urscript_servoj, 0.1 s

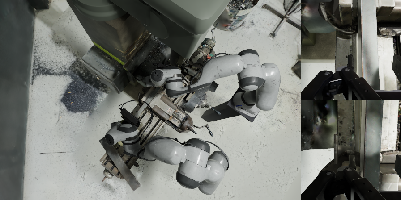R joints 18 32 17 -91 -20 116 -47, 581 21 102, 0 -18 -98, -100 -1 0, 54. L joints 6 21 8 -113 -43 117 -49, 578 321 91, 0 -57 -82, -100 -1 0, 53. Camera 414 355 1410, 11 -14 -98, -79 -61 0
servoj([0.3206, 0.5664, 0.2882, -1.5929, -0.3428, 2.0180, -0.8218]) # right
rq_move(99) # right
servoj([0.1088, 0.3737, 0.1440, -1.9727, -0.7476, 2.0417, -0.8613]) # left
rq_move(101) # left

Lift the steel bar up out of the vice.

servoj([0.3198, 0.5726, 0.2833, -1.6055, -0.3466, 2.0367, -0.8207]) # right
rq_move(97) # right
servoj([0.1061, 0.3836, 0.1350, -1.9786, -0.7565, 2.0595, -0.8567]) # left
rq_move(99) # left
